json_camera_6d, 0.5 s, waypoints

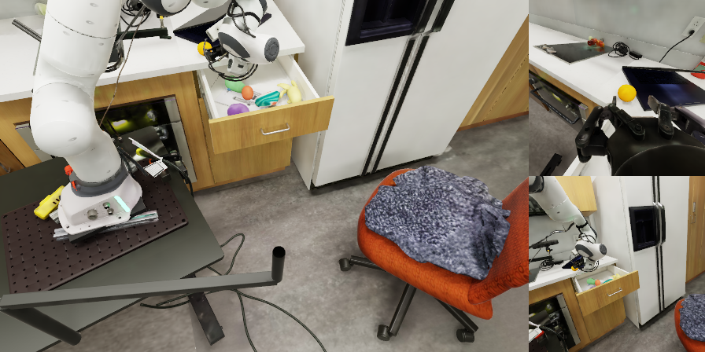R -189 -480 1198, -61 -32 73, 70 -66 29, 72. Camera 829, 0 -63 -78
{"arm": {"position": [-0.189, -0.480, 1.198], "rotation": [-0.383, -0.684, -0.621, 0.695, -0.656, 0.294], "gripper": 0.072}}

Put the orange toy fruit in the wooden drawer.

{"arm": {"position": [-0.235, -0.495, 1.248], "rotation": [-0.390, -0.685, -0.615, 0.684, -0.663, 0.304], "gripper": 0.072}}
